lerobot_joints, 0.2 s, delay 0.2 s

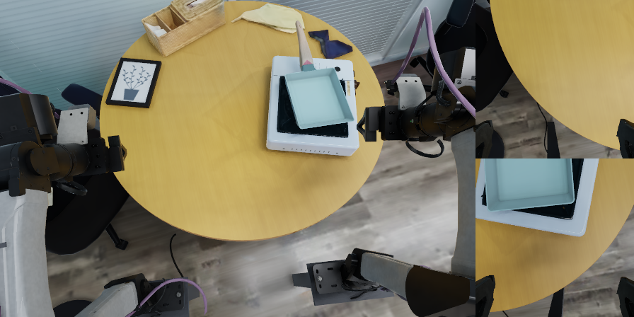R joints -16 78 88 -75 -11 -10, 294 -321 283, 45 7 -89, -4 -99 -10, 90. L joints 8 74 85 -73 7 5, 289 289 288, 48 -5 -88, 0 -100 6, 90. Camera 20 17 813, 40 -3 -92, -10 -99 -1
{"right_j1.pos": -16.4, "right_j2.pos": 78.3, "right_j3.pos": 88.4, "right_j4.pos": -75.5, "right_j5.pos": -11.2, "right_j6.pos": -10.3, "right_grip.pos": 100, "left_j1.pos": 7.7, "left_j2.pos": 73.8, "left_j3.pos": 85.0, "left_j4.pos": -73.1, "left_j5.pos": 6.7, "left_j6.pos": 5.3, "left_grip.pos": 100}

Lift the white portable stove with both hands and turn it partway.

{"right_j1.pos": -22.4, "right_j2.pos": 83.4, "right_j3.pos": 84.6, "right_j4.pos": -66.5, "right_j5.pos": -21.3, "right_j6.pos": -9.1, "right_grip.pos": 100, "left_j1.pos": -0.5, "left_j2.pos": 75.0, "left_j3.pos": 76.3, "left_j4.pos": -60.1, "left_j5.pos": 11.3, "left_j6.pos": -7.3, "left_grip.pos": 100}
